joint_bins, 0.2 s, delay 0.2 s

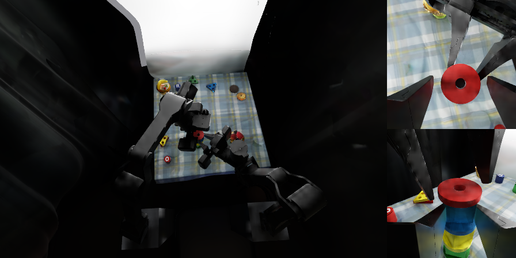R joints 29 100 23 62 -20 -5, 323 -5 100, 63 74 -23, 76 -65 0, 27. L joints -27 114 99 -68 23 74, 332 6 132, -8 -40 -91, -98 22 -1, 59. Camera 51 33 875, 38 -1 -93, -5 -100 -1

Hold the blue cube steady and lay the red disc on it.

128 128 128 128 128 128 67 128 128 135 121 128 128 166
